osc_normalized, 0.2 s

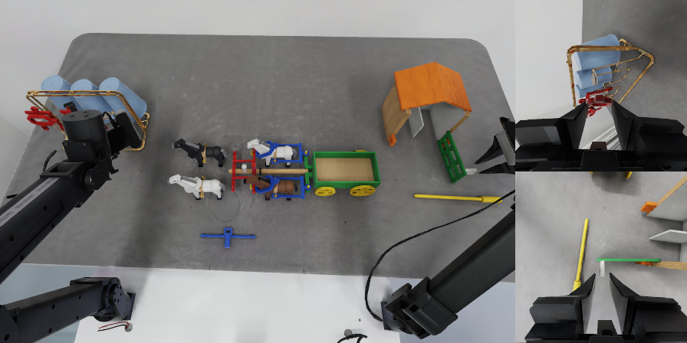R 331 -535 80, 1 37 -93, 99 9 5, 23. L 371 388 152, 72 47 -51, -46 -22 -86, 38. Camera 3 -16 717, 43 3 -90, 3 -100 -2

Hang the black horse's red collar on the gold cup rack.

[0.000, 0.000, 0.000, 0.000, 0.000, 0.000, 0.49, 0.009, 0.100, -0.027, 0.118, -0.165, 0.120, 0.41]
